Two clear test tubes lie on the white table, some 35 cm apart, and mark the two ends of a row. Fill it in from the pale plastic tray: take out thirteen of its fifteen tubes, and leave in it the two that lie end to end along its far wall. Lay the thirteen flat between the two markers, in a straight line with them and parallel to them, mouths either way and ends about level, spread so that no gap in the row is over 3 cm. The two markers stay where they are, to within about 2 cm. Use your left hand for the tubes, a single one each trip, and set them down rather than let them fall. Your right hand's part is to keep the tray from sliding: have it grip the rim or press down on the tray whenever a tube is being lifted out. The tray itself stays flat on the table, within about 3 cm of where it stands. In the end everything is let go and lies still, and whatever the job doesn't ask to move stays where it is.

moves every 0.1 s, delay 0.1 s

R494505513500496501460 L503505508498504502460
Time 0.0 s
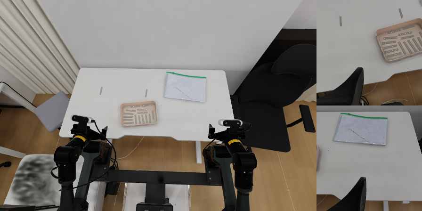C562 R573685324498560580600498504100 L425691319504567574598510486100

R489510526500492503460 L506509515495508504460
R484513537500490504460 L508512522494511505460
R487509530500493503460 L507507518497510504460
R486509529501493501460 L509507518497510503466
R483512530501492500471 L510508519496511504483
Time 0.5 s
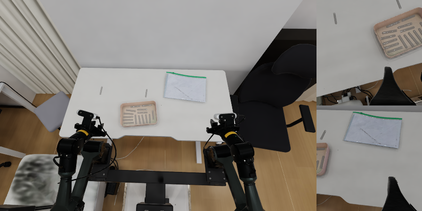C562 R568690334486561578599502516021 L426695324507573568596515474023

R479516534501490500486 L511511522495513504500
R484511526502493500500 L509507517497510503500
R481511524503492499500 L509507517498510503500
R477513525503489498500 L508509518497510504500
R471516528503487498500 L509512521496512505500
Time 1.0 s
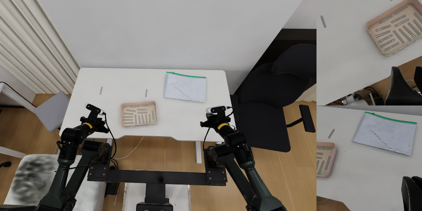C562 R560696345477561576596502528004 L429699331513579561590517459020

R478511521503490498500 L507509517497509504500
R475511519503490498500 L506509517497510504500
R471513520503488497500 L509511518496511503500
R466516522503485497500 L511513520496513504500
R475510517504489498500 L509509515498510502500
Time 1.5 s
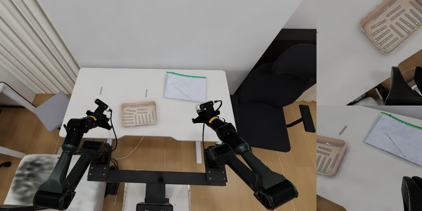C562 R549703353467560572590498543004 L431704337515584552580520444020

R474510516504488498500 L508510516498509503500
R470513517503487499500 L509512517496511504500
R467514519503486498500 L510515521495512504500
R474508514502488500500 L508508516498509503500
R483501508502491502500 L506501512501505501500
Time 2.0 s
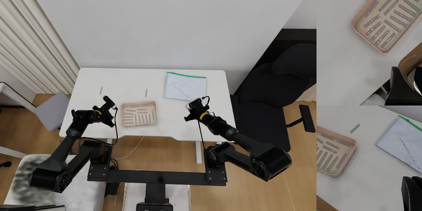C562 R539709359458561567582492557004 L433710343517589543570520431020

R479505510501490502500 L507503514500506501500
R471510516501488502500 L508509519498509503500
R464513521502485502500 L510512523497513504500
R474510516502489502500 L509507519499510502500
R474509517502488503500 L510509520499510502500
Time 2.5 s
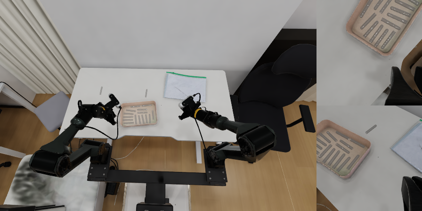C562 R529714364447560560572495569004 L435715348517592535560519422020

R472514519502487503500 L511512521498510503500
R467518522501485504500 L511515524498512504500
R475512516502488504500 L509511519499509503500
R476513517502488504500 L508512520499510503500
R475518519501487505500 L509516522498512503500
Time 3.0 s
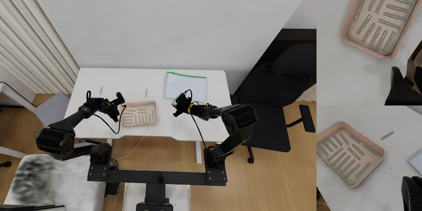C562 R519721370436558550561498580004 L438720354517595528549517414020

R471522522501485506500 L510520525497514504500
R479515515501488505500 L509513519498510502500
R481516515501488506500 L510515519498510502500
R480520518501487507500 L511519521498511503500
R478524521500486508500 L512523524497513503500
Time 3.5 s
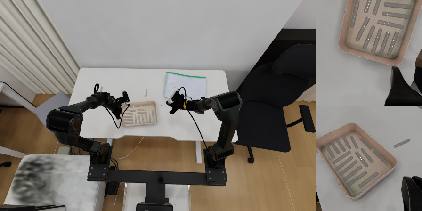C562 R510730378424553538545501589004 L440728362515597519533513406020

R478527520501484509500 L512526526497515504500
R479529519501483509500 L512529527496516504500
R482526516501485508500 L511527524497515504500
R483526514502484508500 L510529524497516504500
R484525512502485507500 L510528523497516503500
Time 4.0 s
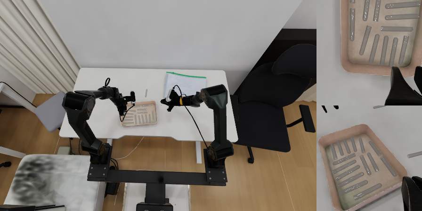C562 R502743386413544521525503597004 L444740371513599509513507401020

R486523511502485507500 L509526522497515503500
R491515506501490505500 L507517515498511502500
R493511503501491504500 L506514512498509502500
R493509503502492503500 L505513510498509502500
R493509503502493503500 L505512508497508502500
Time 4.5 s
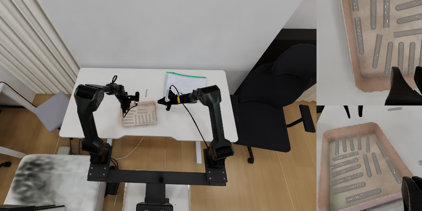C562 R498751389408539508509501600004 L447749380511599505498505400020

R494509502501494502500 L504510506497508502500
R495507501501495502500 L504508505497507501500
R496506500500495502500 L504508504498506501500
R495505499500495502500 L504507504498505501500
R495505499500495502500 L503507503498505501500
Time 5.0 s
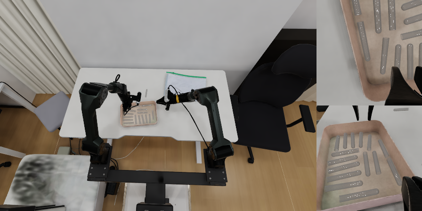C562 R496754390407537503503499600004 L448753383510600502491503400020

R495505499501495502500 L504507504498505501500
R497503499500496502500 L503504502498504501500
R499501498500497502500 L503502500498503501500
R499500498 L502500498
R499499498 L502500498
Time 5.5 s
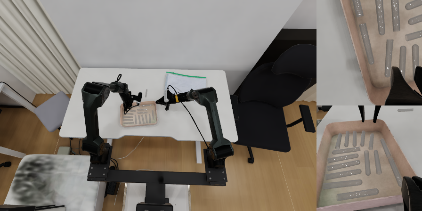C562 R495756391407536500499498600004 L448754384509600501488502401020

R499499498 L502500498
R499499498 L502500499
R499499498 L502500499
R500499498 L502500498
L502500498
R499499498 L502500498
R499499498 L502500498
R499499498 L502500498
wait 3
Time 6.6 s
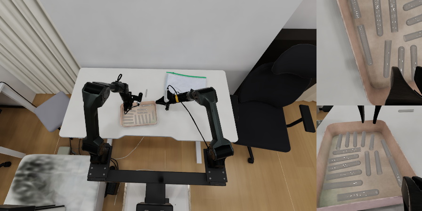C562 R495755390406535500499498600004 L449754384508600499487501401020

hold
hold
hold
hold
R497504503 L497507503500500498500
R494507505 L495514505500500497500
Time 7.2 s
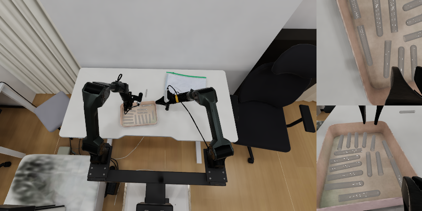C562 R495755390406535499498498600004 L449755384508600499485500401020

R492509506 L494520506500499496500
R491510505 L494522508501498495500
R491511504 L496522509502498495500
R493512504 L498520508503498496500
R495510504 L498515507503497497500
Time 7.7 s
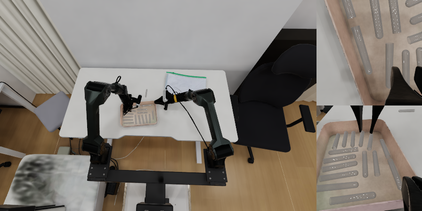C562 R492759393406534499498498600004 L447764383513599496483498401020

R496511503 L498508507503497498500
R497511503 L498503506502497498500
R498511503 L498501505502497499500
R498511502 L498500505502497499500
R499511503 L498500505502497500500
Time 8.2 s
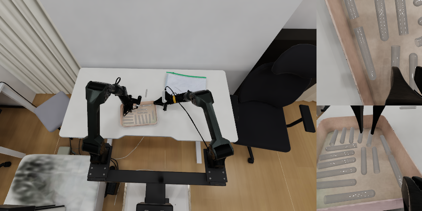C562 R491763393406534498497498600004 L448766384515599497483499401020

R499511502 L498500505502497500500
R499511502 L497500505502497500500
R500511500499502498500 L497500505502497500500
R501511500499502497500 L497500505502497500500
R501511499499502497500 L497500505
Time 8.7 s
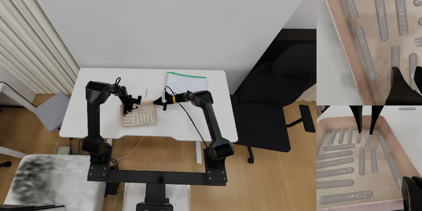C562 R491763394405533498497497600004 L448766384515599497483499401020

R501511499499502497500 L497500504501497500500
R501511499499502497500 L497500505
R501511499499502497500 L498500504
R501511499499502497500 L498500504
R501510499499501497500 L497500503
R502510499499501497500 L497500503
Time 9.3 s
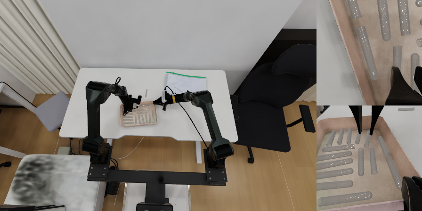C562 R491763394405532499498498600004 L448766385515599497484500401020

R502509498499501497500 L498500502
R502509498 L499500502
R502509498 L499500502
R502509498
R502509498
R502509498
R502508498
R502508498 L499503501
R502508498 L499506502501500499500
R502508498 L499506502
R502508498 L500507501
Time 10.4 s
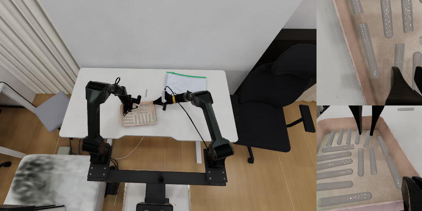C562 R490763394405532499498498600004 L447767385515599498486500401020

R502508498 L501507501
R502508498 L501506501
R502508498 L501507501501500500500
R502508498 L501507502
R502508498 L501506501
